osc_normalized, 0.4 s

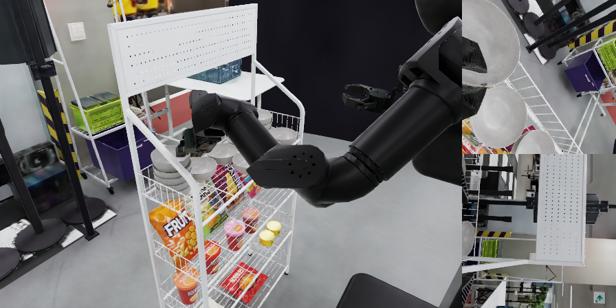R 345 -242 274, 99 10 7, 10 -99 5, 89. L 642 243 138, 66 -31 -68, -57 -80 -18, 15. Camera 7 872 643, 51 -70 -50, -81 -59 0

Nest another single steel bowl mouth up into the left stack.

[0.000, 0.000, 0.000, 0.000, 0.000, 0.000, -1.00, -0.001, -0.003, -0.004, 0.000, -0.007, -0.004, 0.23]
